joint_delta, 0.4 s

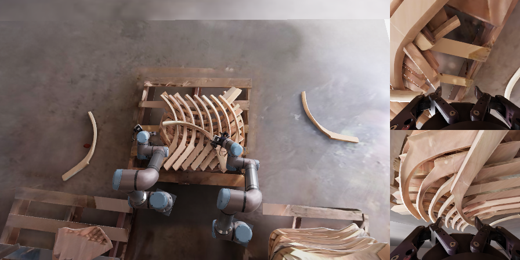R joints 102 -66 111 -166 -60 -38, 587 92 347, 33 59 -74, -86 50 1, 87. L joints 108 -79 131 -162 -84 -13, 438 616 280, 30 21 -93, -53 84 2, 87. Camera -1 -15 2353, 28 13 -95, 35 -94 -3

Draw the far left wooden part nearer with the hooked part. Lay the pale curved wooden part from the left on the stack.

R526563448488520479500 L725601363593399799499
